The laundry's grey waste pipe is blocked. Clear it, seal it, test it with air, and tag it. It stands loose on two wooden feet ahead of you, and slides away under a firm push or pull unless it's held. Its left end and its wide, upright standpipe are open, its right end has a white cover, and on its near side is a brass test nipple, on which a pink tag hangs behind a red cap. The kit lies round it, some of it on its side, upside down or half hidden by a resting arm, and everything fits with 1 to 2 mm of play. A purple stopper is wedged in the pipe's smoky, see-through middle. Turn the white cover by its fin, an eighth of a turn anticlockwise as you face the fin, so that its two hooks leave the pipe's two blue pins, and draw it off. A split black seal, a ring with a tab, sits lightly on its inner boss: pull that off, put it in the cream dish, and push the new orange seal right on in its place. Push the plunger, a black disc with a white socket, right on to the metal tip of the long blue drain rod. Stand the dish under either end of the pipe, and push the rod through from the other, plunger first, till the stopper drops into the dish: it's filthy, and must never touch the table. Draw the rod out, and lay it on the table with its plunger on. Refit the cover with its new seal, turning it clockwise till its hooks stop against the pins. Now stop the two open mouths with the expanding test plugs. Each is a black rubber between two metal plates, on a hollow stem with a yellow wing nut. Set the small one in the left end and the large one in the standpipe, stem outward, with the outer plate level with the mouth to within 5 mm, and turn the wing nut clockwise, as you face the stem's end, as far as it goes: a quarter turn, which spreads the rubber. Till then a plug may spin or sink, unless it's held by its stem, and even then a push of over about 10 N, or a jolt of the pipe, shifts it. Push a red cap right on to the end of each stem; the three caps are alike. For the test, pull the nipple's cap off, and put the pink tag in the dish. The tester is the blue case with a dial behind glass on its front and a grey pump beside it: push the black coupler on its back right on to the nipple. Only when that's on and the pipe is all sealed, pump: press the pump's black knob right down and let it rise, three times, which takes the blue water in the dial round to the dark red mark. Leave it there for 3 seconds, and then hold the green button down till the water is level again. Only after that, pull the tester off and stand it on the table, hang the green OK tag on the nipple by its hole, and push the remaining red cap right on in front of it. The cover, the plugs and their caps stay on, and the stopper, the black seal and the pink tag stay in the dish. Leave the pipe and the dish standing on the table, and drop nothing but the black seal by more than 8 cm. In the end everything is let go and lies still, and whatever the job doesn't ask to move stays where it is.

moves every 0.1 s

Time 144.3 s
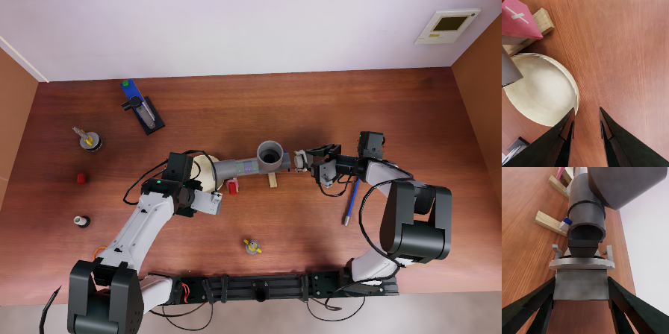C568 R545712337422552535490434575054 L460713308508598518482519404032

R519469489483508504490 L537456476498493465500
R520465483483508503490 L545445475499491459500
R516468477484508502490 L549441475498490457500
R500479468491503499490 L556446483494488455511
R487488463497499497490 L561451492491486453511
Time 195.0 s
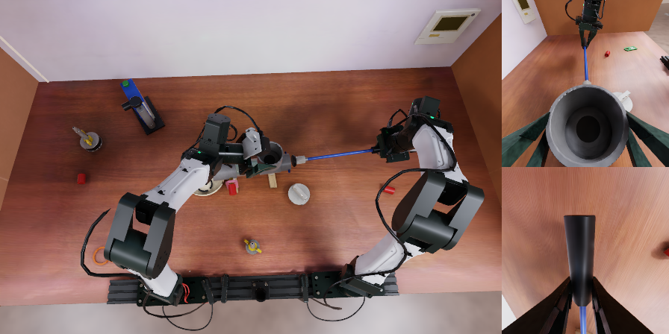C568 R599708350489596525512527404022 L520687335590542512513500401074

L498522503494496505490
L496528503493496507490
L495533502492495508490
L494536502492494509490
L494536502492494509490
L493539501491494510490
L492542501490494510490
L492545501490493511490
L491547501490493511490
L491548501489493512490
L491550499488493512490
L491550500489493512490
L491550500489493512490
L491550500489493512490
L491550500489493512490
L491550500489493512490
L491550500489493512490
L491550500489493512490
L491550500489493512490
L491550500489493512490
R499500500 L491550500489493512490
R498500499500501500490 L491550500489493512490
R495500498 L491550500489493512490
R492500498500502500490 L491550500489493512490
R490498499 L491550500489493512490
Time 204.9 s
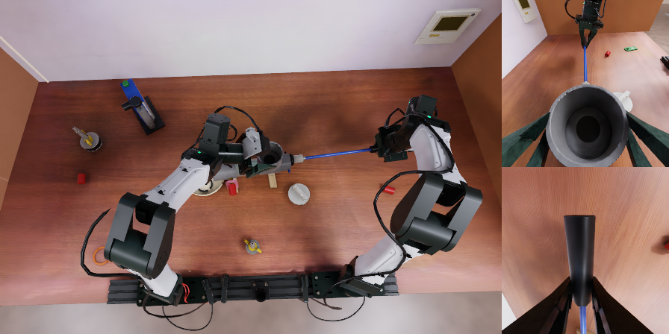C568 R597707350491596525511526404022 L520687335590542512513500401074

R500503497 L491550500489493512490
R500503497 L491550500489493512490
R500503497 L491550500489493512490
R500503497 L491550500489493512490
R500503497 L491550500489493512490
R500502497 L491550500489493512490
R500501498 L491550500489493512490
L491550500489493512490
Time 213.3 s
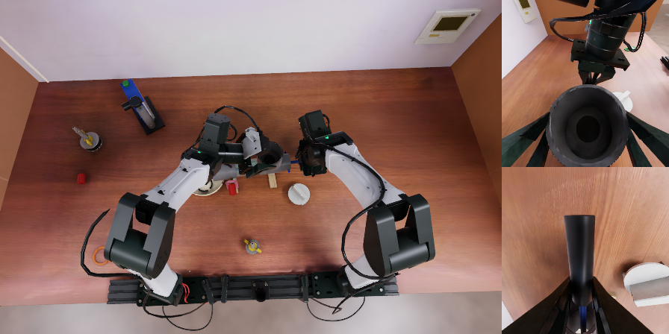C568 R540708341492596526511527404022 L520687335590542512513500401074

R495503503 L491550499489493512490
R496503503 L491550499489493512490
R496503503 L491550499489493512490
R496503503 L491550499489493512490
R496503503 L491550499489493512490
R496503503 L491550499489493512490
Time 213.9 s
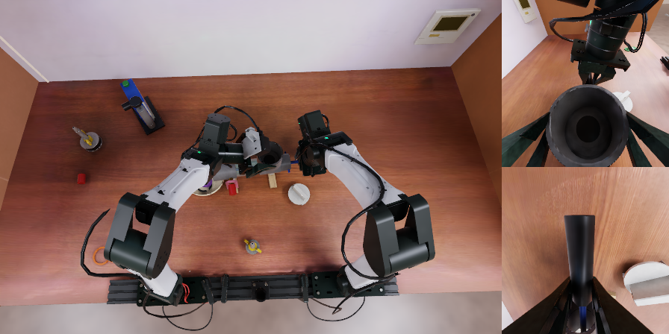C568 R540708341492596526511527404022 L520687335590542512513500401074

R496503503 L491550499489493512490
R497502503 L491550499489493512490
R498500504 L491550499489493512490
R499500504 L491550499489493512490
R499500503 L491550499489493512490
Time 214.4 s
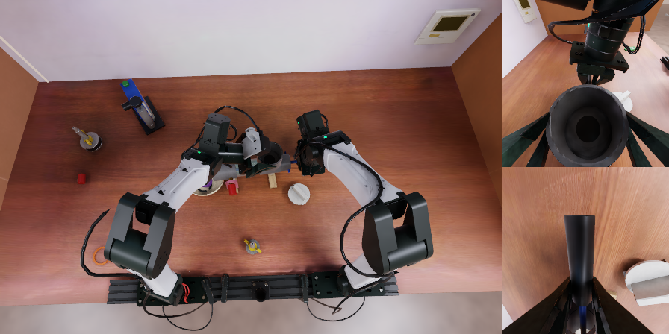C568 R539708341491596526511526404022 L520687335590542512513500401074

R500500502 L491550500489493512490
R500500502 L491550499489493512490
L491550499489493512490
R500500502 L491550499489493512490
L491550499489493512490
L491550499489493512490
L491550499489493512490
L491550499489493512490
L491550499489493512490
L491550499489493512490
R505500498500499500490 L491550499489493512490
R509499496 L491550499489493512490
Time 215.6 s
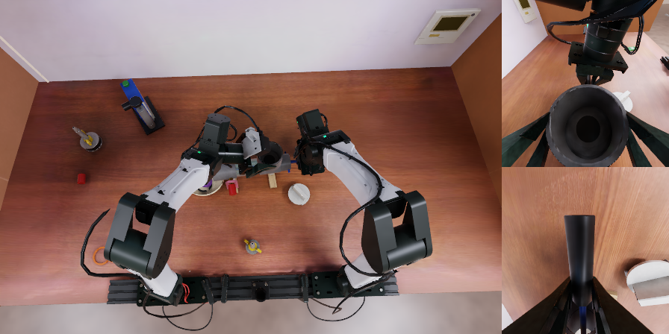C568 R539708342491596525511526404022 L520687335590542512513500401074

R514500497 L491550499489493512490
R518500497 L491550499489493512490
R522500497 L491550499489493512490
R524500497 L491550499489493512490
R526500496500498499490 L491550499489493512490
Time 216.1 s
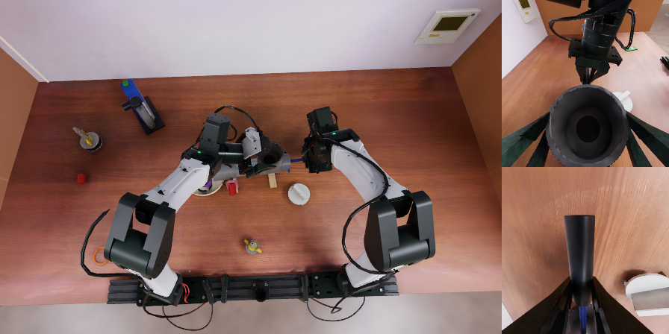C568 R545708343491596525512526404022 L520687335590542512513500401074

R529500496 L491550499489493512490
R531500495 L491550499489493512490
R532500495 L491550499489493512490
R532501497 L491550499489493512490
R531502499 L491550499489493512490
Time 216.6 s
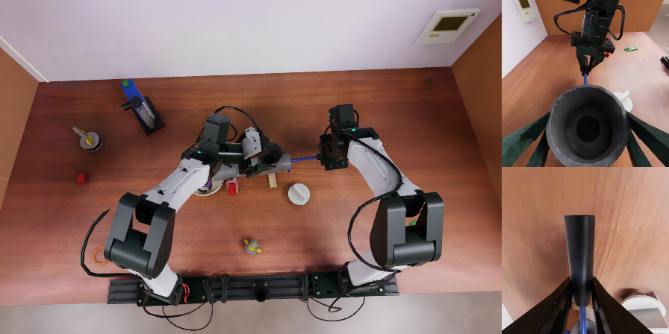C568 R557708345491596525512526404022 L520687335590542512513500401074

R531502499 L491550500489493512490
R530501499 L491550499489493512490
R530501500 L491550499489493512490
R529501501 L491550499489493512490
R529501502 L491550499489493512490
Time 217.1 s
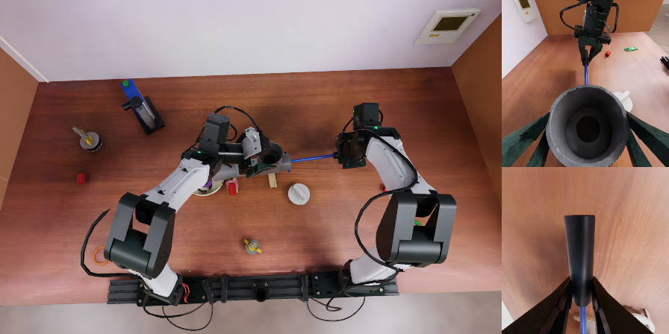C568 R570708346491596526511527404022 L520687335590542512513500401074

R530501501 L491550499489493512490
R531501501 L491550499489493512490
R533501501 L491550499489493512490
R533501501 L491550499489493512490
R533500501 L491550499489493512490
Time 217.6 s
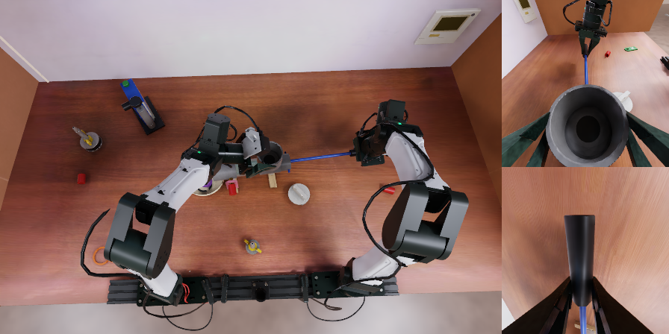C568 R583708348491596526511527404022 L520687335590542512513500401074

R533500501 L491550499489493512490
R533500502 L491550500489493512490
R532500501 L491550499489493512490
R528501501 L491550499489493512490
R521501500 L491550499489493512490
